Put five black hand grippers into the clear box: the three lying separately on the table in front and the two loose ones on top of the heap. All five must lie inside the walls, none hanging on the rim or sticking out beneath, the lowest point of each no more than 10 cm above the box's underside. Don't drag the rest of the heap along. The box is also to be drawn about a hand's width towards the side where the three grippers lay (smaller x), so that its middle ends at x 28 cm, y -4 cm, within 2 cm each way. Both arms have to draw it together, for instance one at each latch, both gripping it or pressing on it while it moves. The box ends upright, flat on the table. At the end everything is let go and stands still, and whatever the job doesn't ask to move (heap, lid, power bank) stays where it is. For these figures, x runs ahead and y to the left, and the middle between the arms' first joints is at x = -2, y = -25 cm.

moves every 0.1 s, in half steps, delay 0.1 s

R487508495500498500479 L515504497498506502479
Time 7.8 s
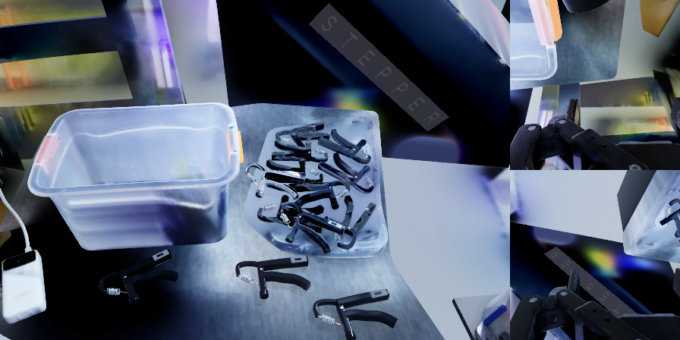C542 R631590428496589546400501490088e628546278 L369589406497588547400501492087e390546257

R471516490498496498479 L528508493497512504479
R435538479497490493482 L562516484490534508481
R412552471496488491491 L584522476486554511492
R393564463494482489500 L592520475481564513500
R391562462492478486500 L586518478481568515500
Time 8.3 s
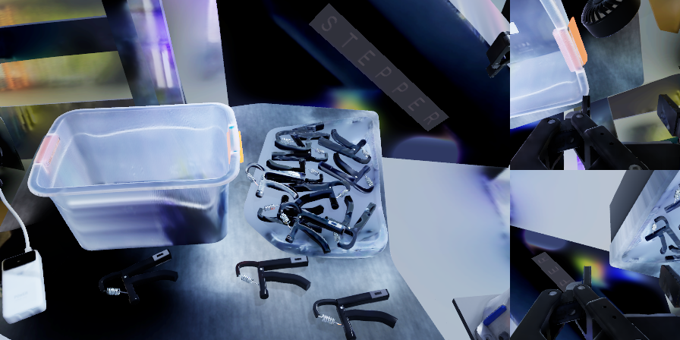C542 R614600422498591542402507479066e631547277 L385593402505592538405493530066e381545259

R389564464491476484500 L575518480480570517500
R388566466491474482500 L573518482481570515500
R388566468491472482500 L573518482481568515500
R388566466489472482500 L573518480480568517500
R391564464489472482500 L579518481480568517500
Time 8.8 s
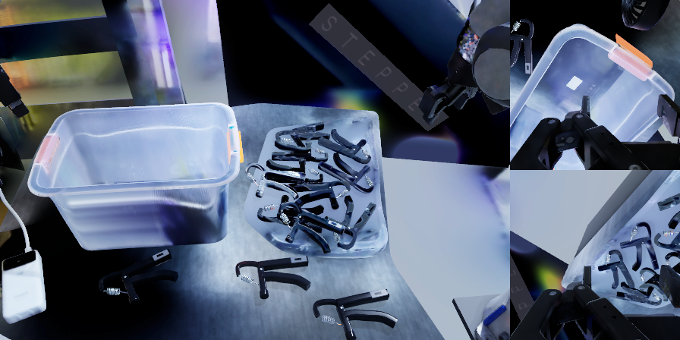C542 R585618412504594534414520454066e636540286 L405599396508598515446491584066e367538270

R388564466489472482500 L581518479480568517500
R388564466489472482500 L577516482485556513500
R388564466489472482500 L568514485488540510500
R388562468491474482500 L543510488493524507500
R390564468493476482500 L526506491495512503500
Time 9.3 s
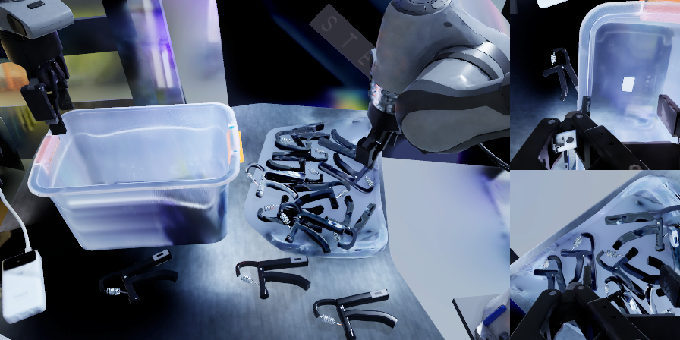C542 R556635402512596527434527430066e626525309 L424603391500600501489499599066e363529286

R390564468493478484500 L511500496
R390564470492480486500 L502498498
R408570480494486489500 L500500500
R429578488497492493500
R469580504
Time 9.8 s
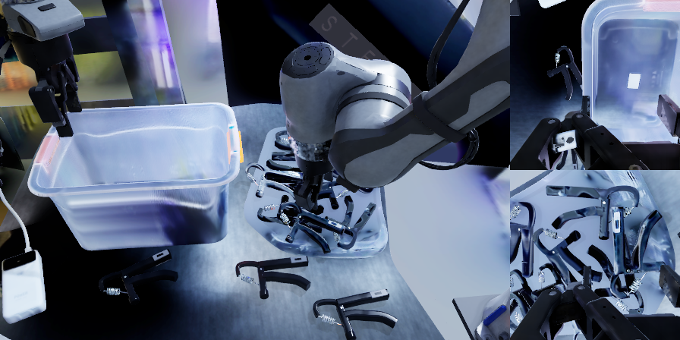C542 R531653395519596523450529419066e608519339 L425603391500600500491500600066e363527288

R491578513
R505554515
R502534511
R499508506
hold
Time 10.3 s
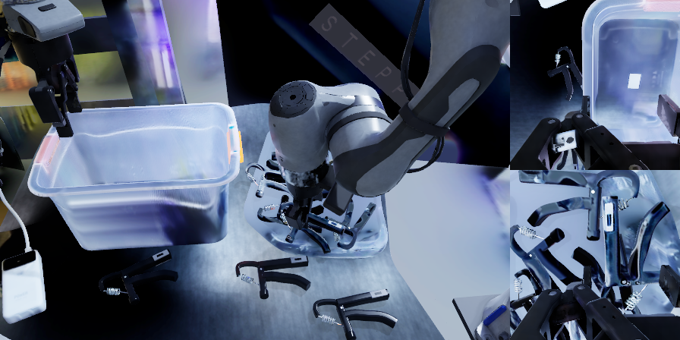C542 R531665397518595523450530419066e603523360 L425603391500600500491500600066e364527288

hold
hold
hold
R500506500
R502512500
R502516500
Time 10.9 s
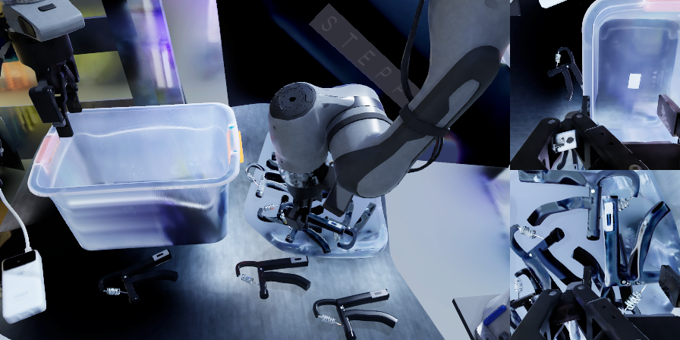C542 R531666397518595524450530419066e603523361 L425603391500600500491500600066e364527288

R500516502
R500514502500500502500
R500512500
R502512500
R500514500500500502500
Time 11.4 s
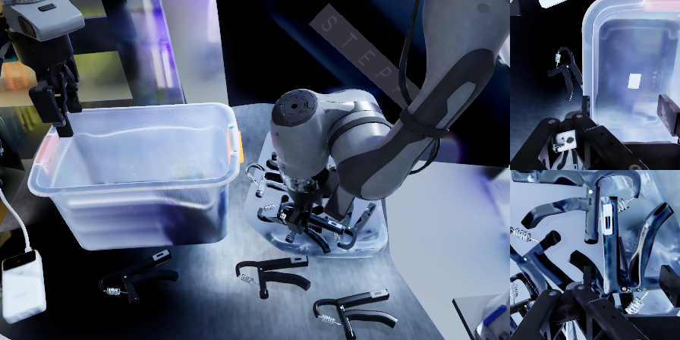C542 R531669398518596523450529419066e602524365 L425603391500600500491500600066e364527288

R500514500
R502514502
R502514502
R500514500500500502500
R500514502
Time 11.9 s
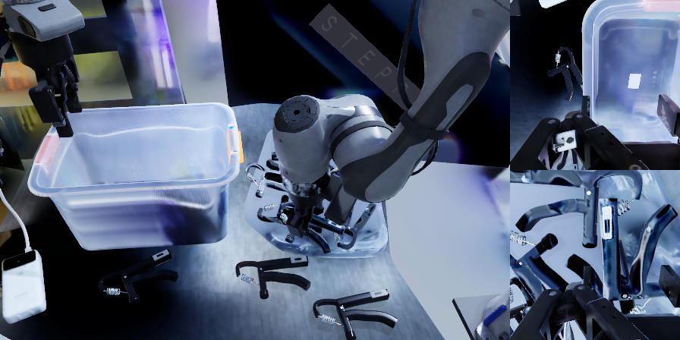C542 R532673398517596523449529419066e601525368 L425603391500600500491500600066e364527288

R502514502
R502514502
R500512502
R499510504
R498504500500500500460
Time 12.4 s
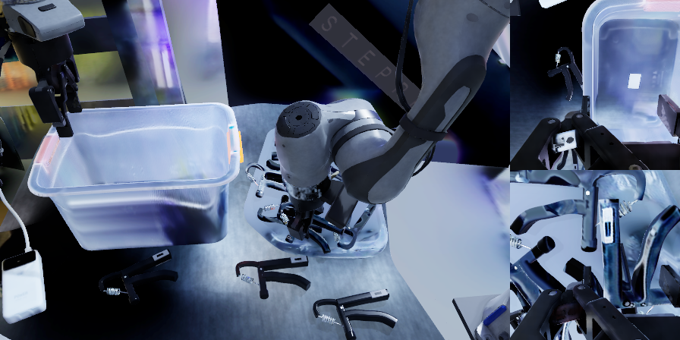C542 R532676399517596523449528419067e600527370 L425603391500600500491500600066e364527288

R498500500500500500460
R498498500500500500460
R500498498500500500460
R500500498500500500460
R500500498500500500460
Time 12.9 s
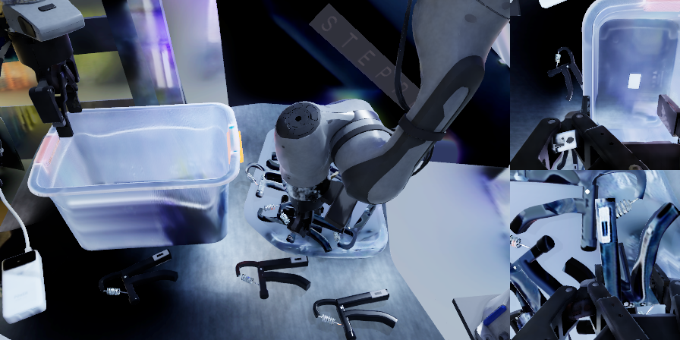C542 R532676399517596523449528419047e600526369 L425603391500600500491500600066e364527288

R497482495500500500460 L514506492500504500472
R494464491 L527510487502508502472
R490432488 L559526471503520505476
R489416486498498500490 L581536461505528505486
R490426490496496499490 L570534463504524503500
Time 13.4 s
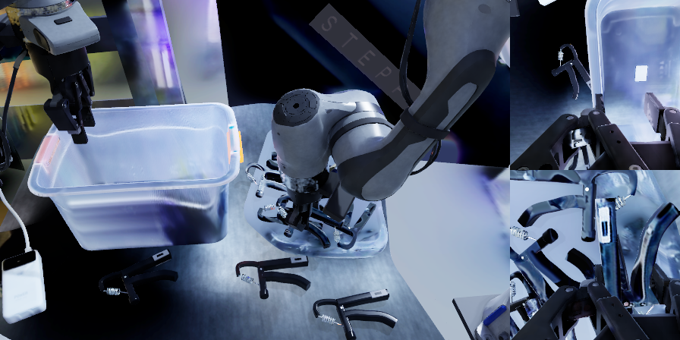C542 R529664397516596523449528418047e603523361 L436608385497600502506498600038e364527289

R494448497496494499490 L545522476504518503500
R498482500 L516506493502510500500
R501496504 L507502497
hold
hold
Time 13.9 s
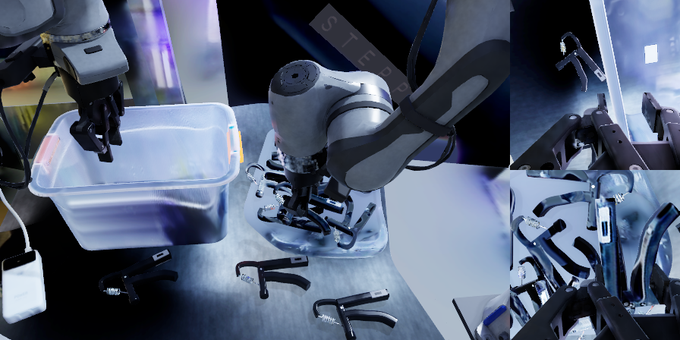C542 R528657396516596522451527417047e605520349 L442611382497600504514497599038e364526292

hold
hold
R493478503498496500490 L516508491502508502500
R489458504498494500490 L532516480503516505500
R480406506494488497490 L567538460505536507500
R475376503491482496490 L590552448508552510500
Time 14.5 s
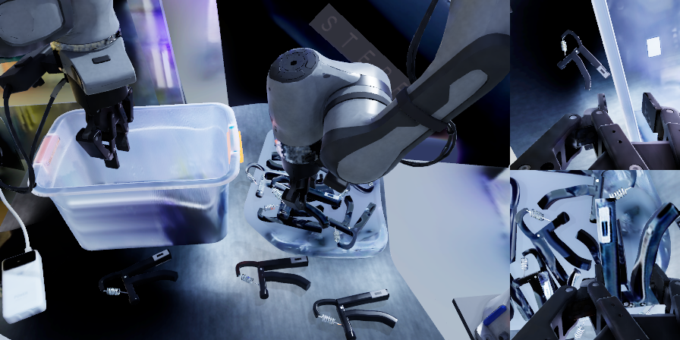C542 R526649397515597521456526414047e606519344 L448614378495600506529496596038e366524295

R464356505486478497490 L600564436510560510500
R466364508484474497490 L594566435510564512500
R444400518482474497490 L584570433508566512500
R422426525484476497490 L581576432510566510500
R387470535484474497490 L587582442510562510500
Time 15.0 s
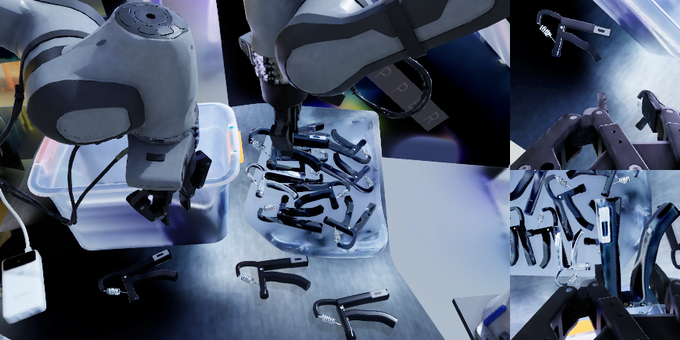C542 R512618400513598512478515404047e606521343 L473632359492598519580494560038e379520307

R373490544484474497490 L590584456510560510500
R363500545487476495490 L602584477508554510500
R363496545489476496490 L611580487507550507500
R366500541491478496490 L599584503507538507500
R378506539491482496490 L588590511505528505500
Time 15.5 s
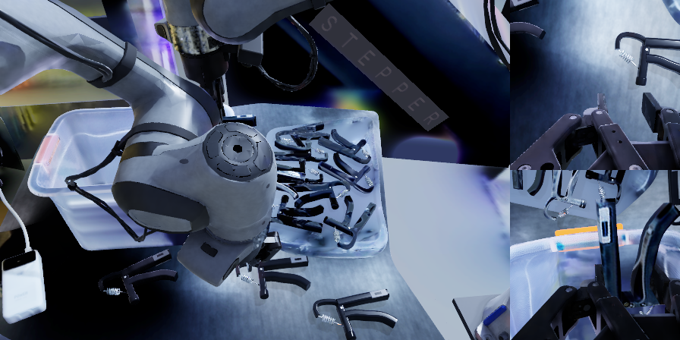C542 R477619412512599503502503400047e587537377 L498655352496596529599499515038e405520321

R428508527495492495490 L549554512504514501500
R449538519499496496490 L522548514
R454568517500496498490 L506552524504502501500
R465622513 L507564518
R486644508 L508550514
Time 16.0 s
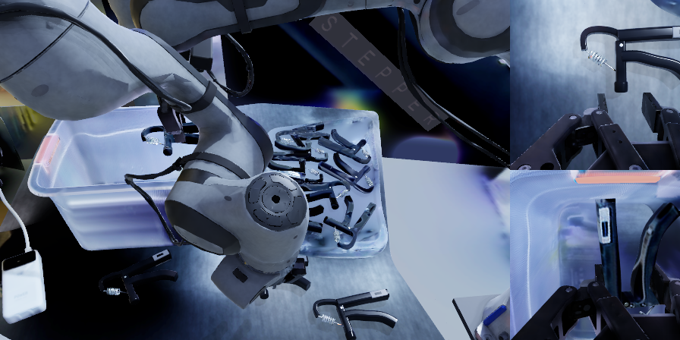C542 R462635417515599500508499400047e569557383 L504672355497595530600501508038e421526333

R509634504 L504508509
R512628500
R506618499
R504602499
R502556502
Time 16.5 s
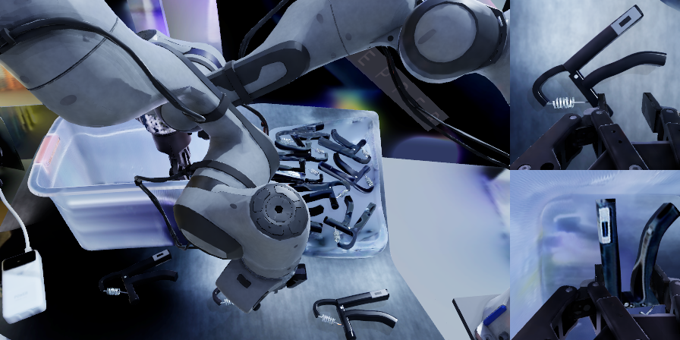C542 R464669418514599500507499400047e566566388 L505674356497595531600501508038e425528336

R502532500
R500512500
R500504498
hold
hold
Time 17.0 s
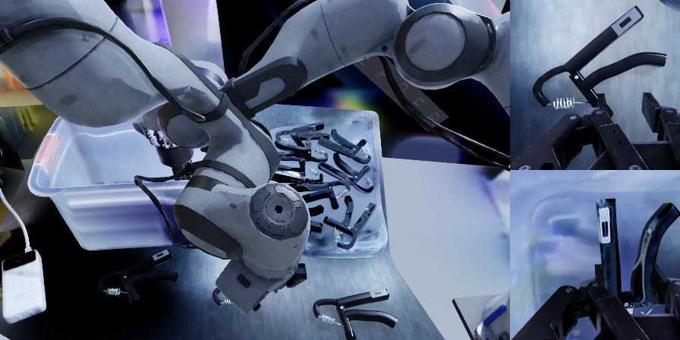C542 R464673417514599501508500400047e566569388 L505673356497595531600501508038e425528336

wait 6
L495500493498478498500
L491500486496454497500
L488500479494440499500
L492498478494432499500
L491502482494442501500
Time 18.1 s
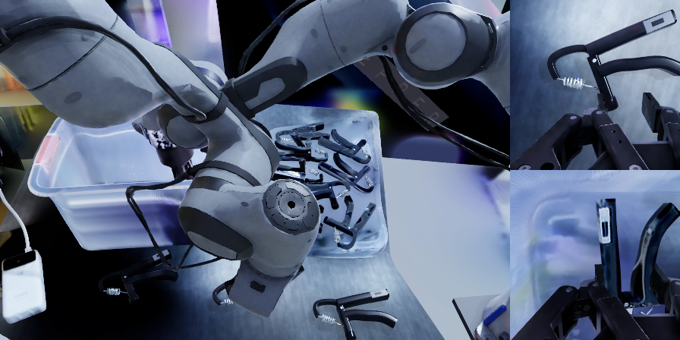C542 R464673417514599501508500400047e566568388 L502673353487596525587499549038e425528335

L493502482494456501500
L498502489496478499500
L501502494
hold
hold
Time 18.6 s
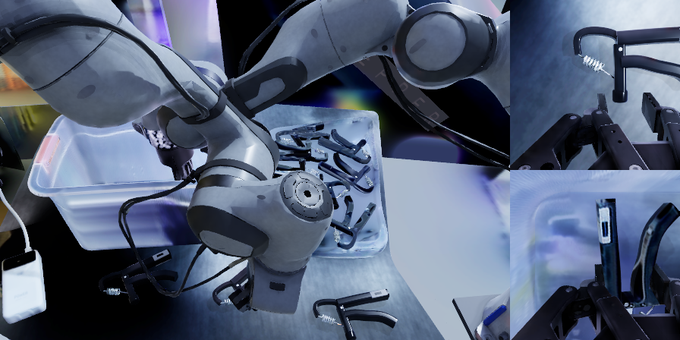C542 R464673417514599501508500400047e566569388 L501674351483597520576500565038e426529336

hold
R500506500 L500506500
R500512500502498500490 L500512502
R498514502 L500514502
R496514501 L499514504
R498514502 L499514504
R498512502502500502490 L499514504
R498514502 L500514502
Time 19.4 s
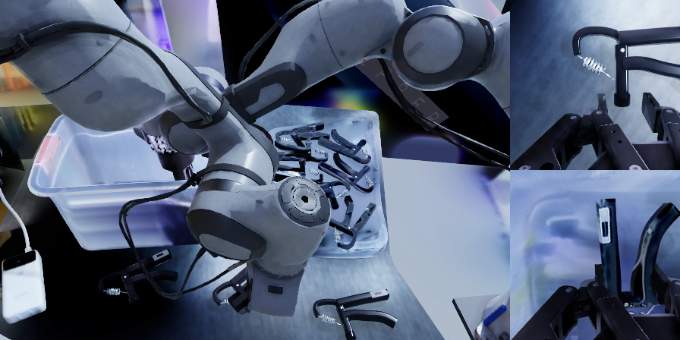C542 R464676417514599502508501400047e565569388 L501677352483597520576500565038e428530337

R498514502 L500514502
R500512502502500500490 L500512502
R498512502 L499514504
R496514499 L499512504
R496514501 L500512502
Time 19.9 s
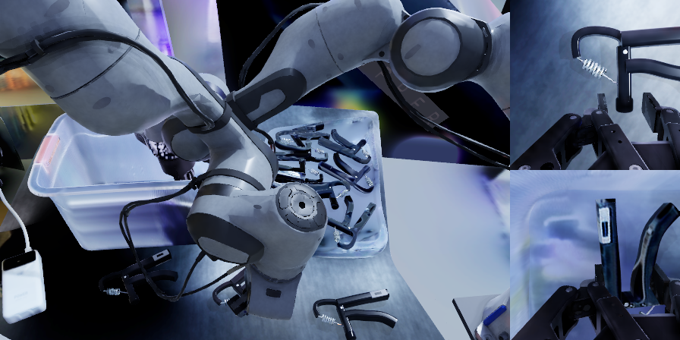C542 R465679417514599503508502400047e565570388 L500680353483597520576500565038e430531338

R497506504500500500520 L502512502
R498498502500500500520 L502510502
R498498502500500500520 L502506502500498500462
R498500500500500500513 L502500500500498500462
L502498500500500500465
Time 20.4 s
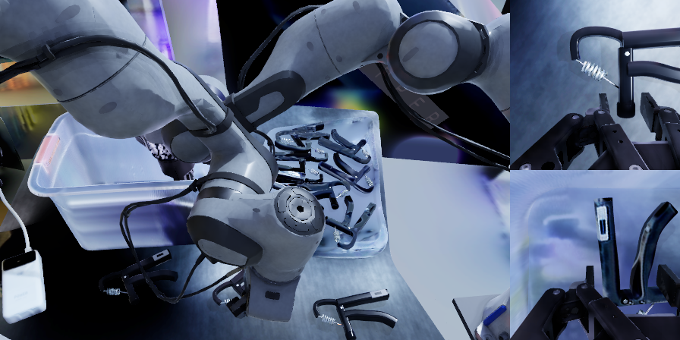C542 R464679418514599503508502400067e564571388 L500682353483597520576500565025e431532339

L502498500500500500475
L500500500500500500483
L500500500500500500484
R496484499 L503486496500500500484
R494466499 L505474495
R494420497 L506460491
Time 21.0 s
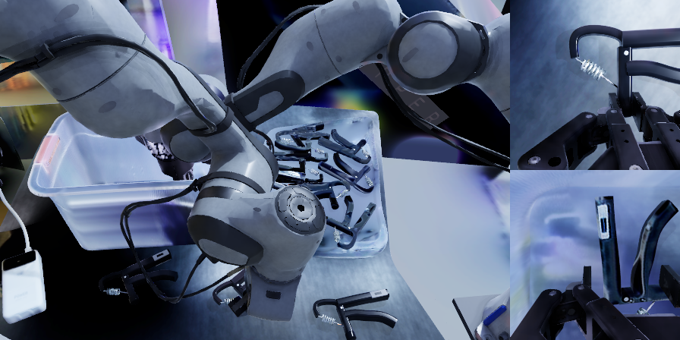C542 R463676418514599503508502400067e565569387 L501680352483597520576500565017e429531338

R495390495 L506458491
R497366495 L503460493
R497366495 L503460496
R496374497 L500446498500496500490
R494376497 L498434500500494500490
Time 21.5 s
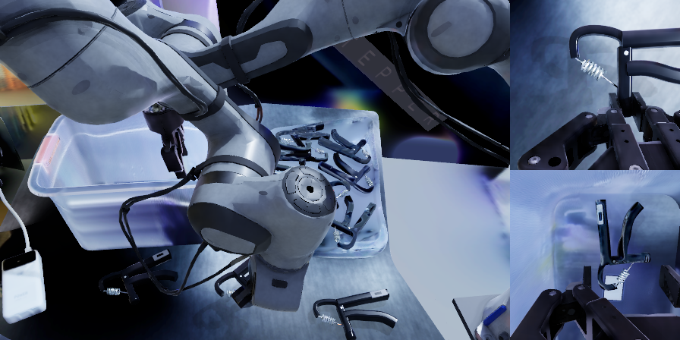C542 R462643417514599504508503400067e567559383 L502668351483597520575500566017e424527334

R498410498 L494436501500494502490
R500442500 L494452501498492502490
R502484502 L498480500
L500494502
hold
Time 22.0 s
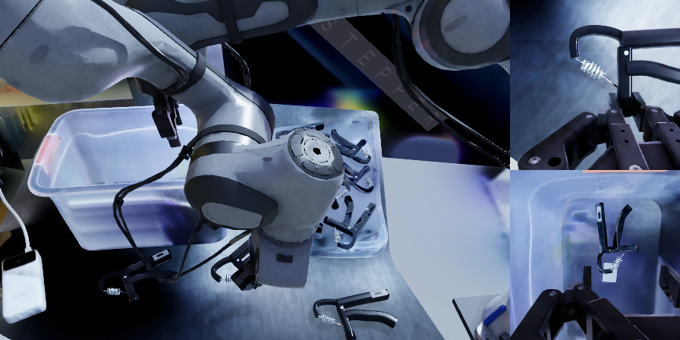C542 R462629417514599503508502400067e567556380 L501658351482597519572500569017e418524330

hold
hold
hold
R501482504 L498480502500498500490
R503462507 L496458501500494500490
R519444528502502500500 L491404506500486500490
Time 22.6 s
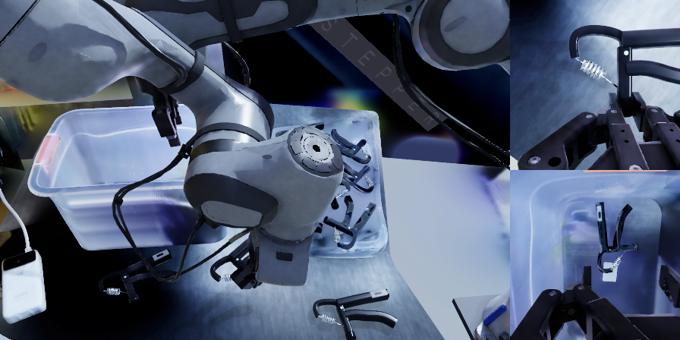C542 R462626418514599503508502400067e569554380 L501655352482597518570500571017e414522328

R531442549504504503500 L488368508500478500490
R563468575507506505500 L484354511500474500490
R587492586509508506500 L482366509500474502490
R608508554513510509500 L464406528500472502490
R573506514509508506500 L473456525500484502490
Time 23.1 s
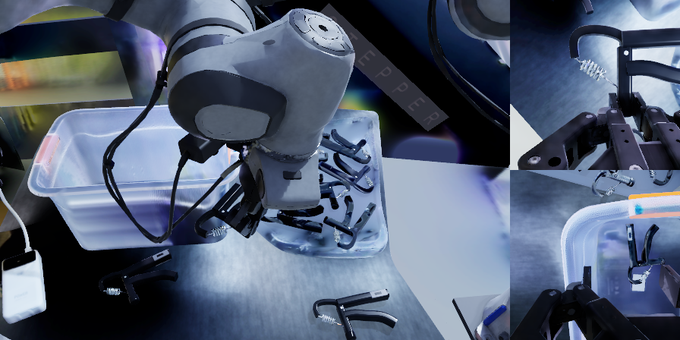C542 R479619436510599509501509400067e581542379 L496621355478596514552500586017e400518319

R587504493511510506500 L461470533498484500490
R600506477513512509500 L433482552500474500490
R627510464516512511500 L398478586500468500490
R599542452517512509500 L386498592498468498490
R567576462517512509500 L396506586500470498490
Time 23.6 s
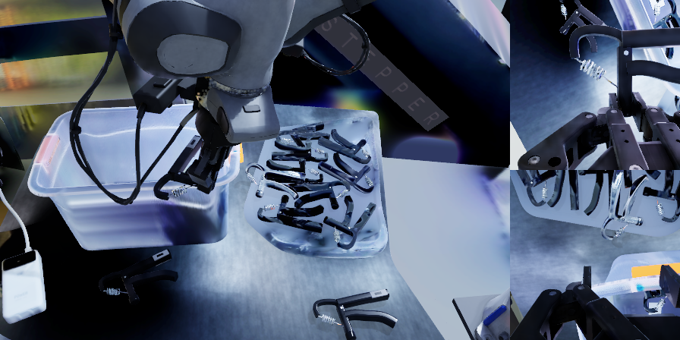C542 R504621429505598521489522403067e600525366 L476617372475596507530501596017e392517315

R544620492514512511500 L395504588500470498490
R538632512514512511500 L393500589500470500490
R526636513513510507500 L393500589500472500490
R519636516511508506500 L395500589502476500490
R510618524507504503500 L395508588502480500490
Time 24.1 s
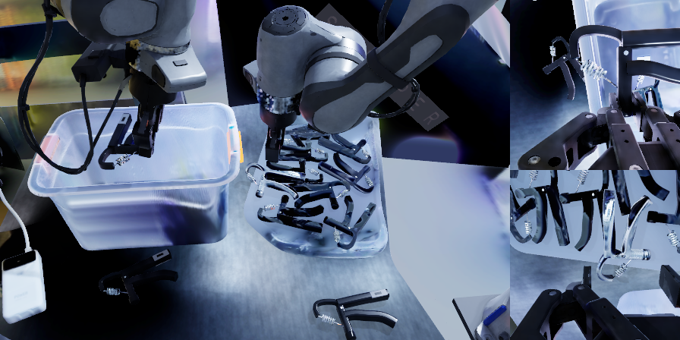C542 R514654430500595531477530408067e601525366 L448618396474597500502501600017e386517314

R505598527 L395516588502482500490
R497558524 L417556569500488500490
R493538513 L439588551500494500490
R495514505 L471626525
R497504504 L484636511
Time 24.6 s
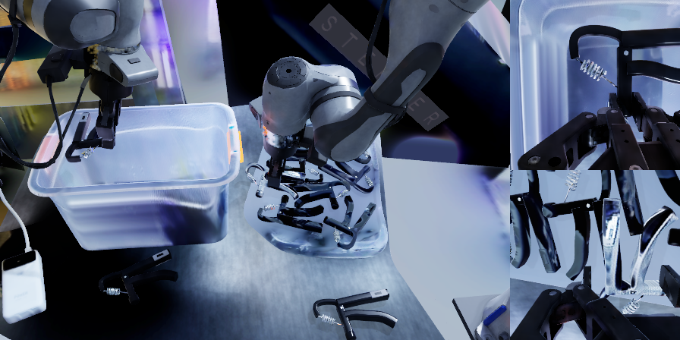C542 R515670435500595532477531408067e595533378 L428635411474597497492501600017e389518322

L491640502
L491638504
L493616507
L495596505
L497558504
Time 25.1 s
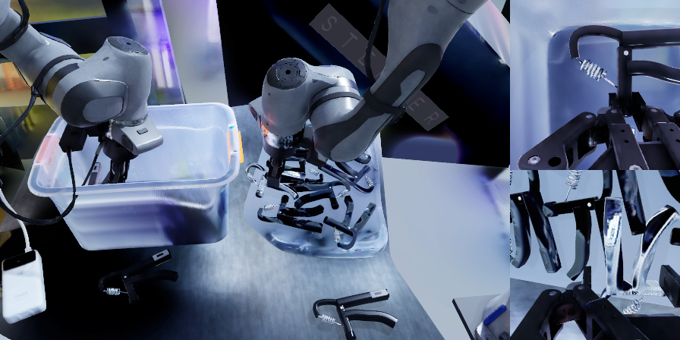C542 R515670435500595532477532408067e595533379 L426668411474597497492501600017e398520339

L495536503
L497512504
L499504504
hold
hold
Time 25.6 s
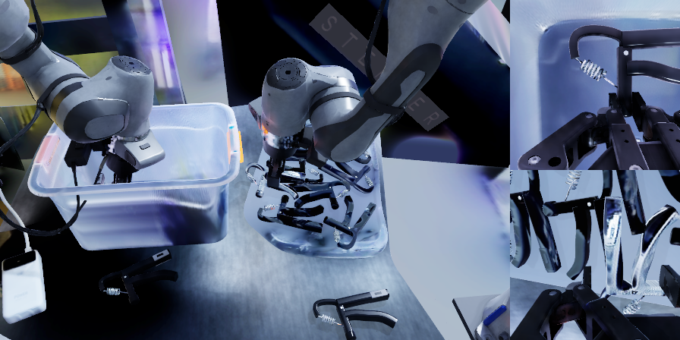C542 R515670435500595533477532408067e595533379 L425672411474597497492501600017e401522345

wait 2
R498506500502500502500 L500506502
R496512499 L498512500
R496514499 L498514500
R496512501500500502500 L498514500
R493510503 L498512500
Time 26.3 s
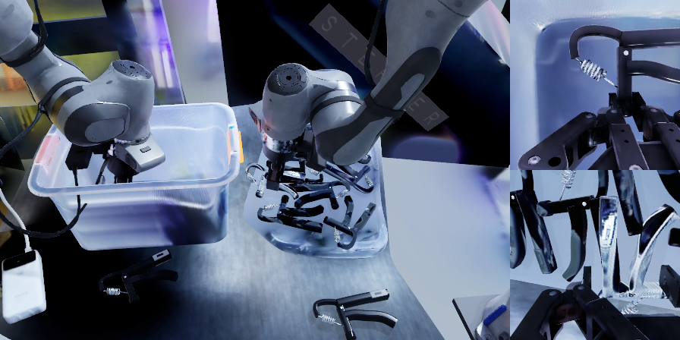C542 R514672435498594533476532408067e594534380 L425675411474597497492500600017e401523347

R496512501502500502500 L498512500
R497512504 L500512500498500500490
R499512506 L500514502
R499512506 L500512502
R497512506 L500512500
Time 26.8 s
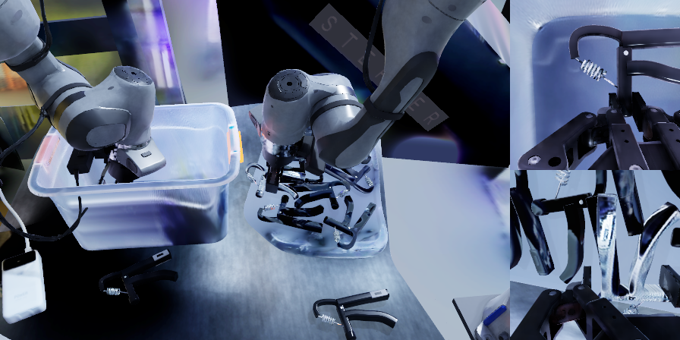C542 R513675435497594534476532408067e593536381 L425678411474596497492501600017e403524349

R499512506 L500512500
R499512506 L500514500
R499512506 L500506502500500502522
R497510506 L500498502500500502522
R499504504500500500460 L500498500500500500521
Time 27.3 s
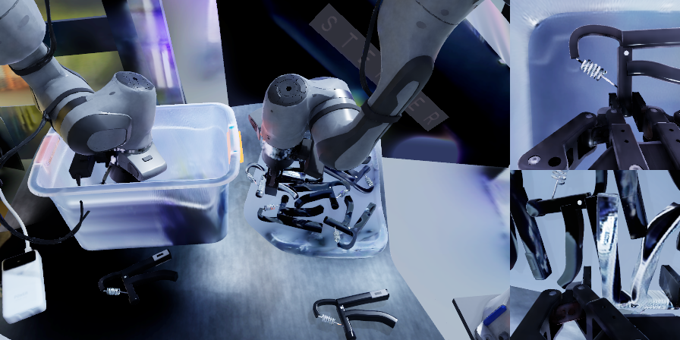C542 R513678436497594534476532408067e592537383 L425680411473596496492501600026e404525351

R500498502500500502460 L500500498500500500512
R500496500500500500460
R502498500500500500460
R502500498500500500460
R502500498500500500460
